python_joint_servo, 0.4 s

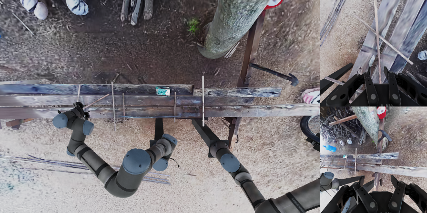R joints -138 -85 -87 -103 119 -53, 288 -575 400, 32 38 -87, 12 -93 -36, 88. L joints -24 -117 -93 -59 91 -49, 376 784 87, -1 4 -100, 91 42 1, 47. Camera 618 251 1147, -21 -1 -98, -1 -100 1
right.servo_j([-2.408, -1.488, -1.511, -1.795, 2.080, -0.928])
right.gripper.move(0.088)
left.servo_j([-0.419, -2.040, -1.616, -1.034, 1.596, -0.857])
left.gripper.move(0.047)

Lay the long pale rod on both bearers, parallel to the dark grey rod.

left.servo_j([-0.352, -2.164, -1.481, -1.045, 1.599, -0.853])
left.gripper.move(0.046)
